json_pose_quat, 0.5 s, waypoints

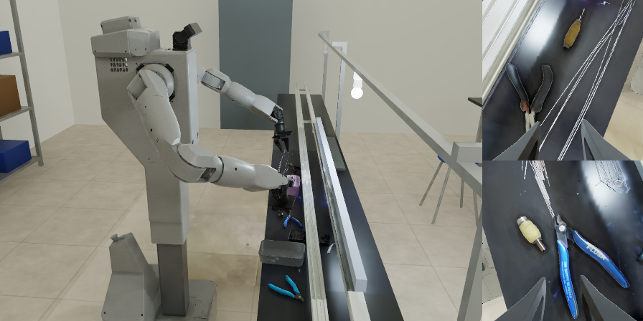R 543 -167 56, 19 49 -85, 94 -35 1, 32. L 551 503 109, 22 -49 -85, -92 -40 -1, 37. Base. Head 0 57. Camera 489 -1790 880, -8 94 -34, 100 8 0
{"right": {"position": [0.543, -0.167, 0.056], "rotation": [0.151, -0.790, -0.551, -0.223], "gripper": 0.032}, "left": {"position": [0.551, 0.503, 0.109], "rotation": [0.148, 0.803, -0.527, 0.234], "gripper": 0.037}, "base": [0.000, 0.000, 0.000], "head": [0.000, 1.001]}

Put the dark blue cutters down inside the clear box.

{"right": {"position": [0.547, -0.154, 0.055], "rotation": [0.164, -0.768, -0.579, -0.220], "gripper": 0.033}, "left": {"position": [0.550, 0.503, 0.109], "rotation": [0.149, 0.803, -0.527, 0.235], "gripper": 0.038}}
